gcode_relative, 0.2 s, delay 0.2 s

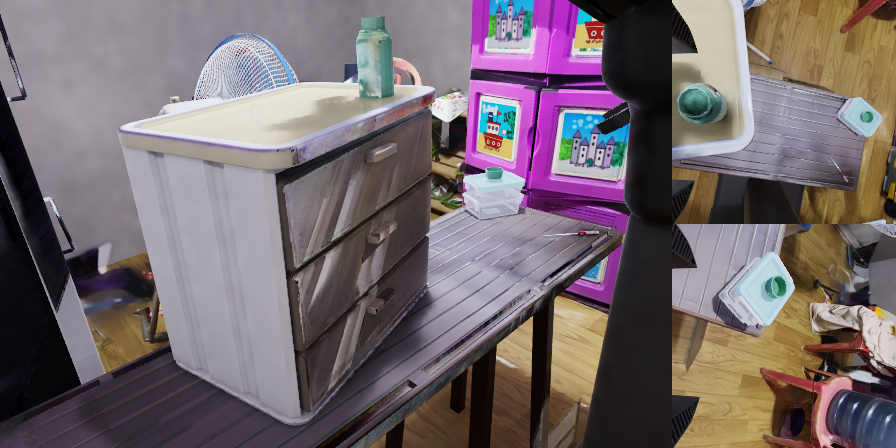R 259 -343 200, 77 21 -60, 27 -96 1, 94. L 347 216 519, 6 -30 -95, -98 -18 0, 94. Camera -162 733 457, 72 -57 -40, -64 -77 -7

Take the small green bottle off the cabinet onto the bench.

T2 G91 G1 X2.5 Y3.3 Z-10.7 A-0.1 B0.2 C0.1 S60.5
